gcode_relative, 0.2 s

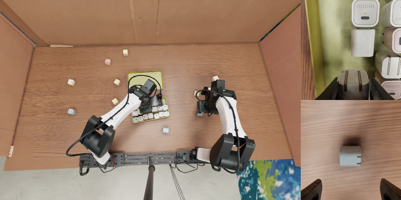R 249 -311 93, -1 1 -100, -10 -100 -1, 64. L 290 8 69, 3 -17 -98, -99 -14 0, 29. Camera 65 1 932, 29 -1 -96, -4 -100 0

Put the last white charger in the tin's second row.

T1 G91 G1 X0.6 Y-0.3 Z-13.1 A-0.1 B-0.3 C0.1 S64.0
T2 G91 G1 X0.3 Y-0.5 Z-13.7 A0.0 B0.0 C0.0 S19.6
